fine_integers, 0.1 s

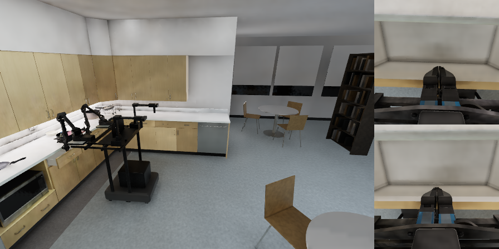R 276 -250 -56, 20 1 -98, -1 -100 -1, 0. L 287 200 -57, 21 -3 -98, 3 -100 3, 0. Camera -1610 2239 1136, 10 -94 -33, -99 -11 0
27572,-25023,-5584,-31186,92,-3208,0,28651,19982,-5700,30947,513,3254,0

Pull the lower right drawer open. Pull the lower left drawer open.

23921,-24946,-5778,-31292,-63,-2408,0,25026,20164,-5815,31180,251,2459,0
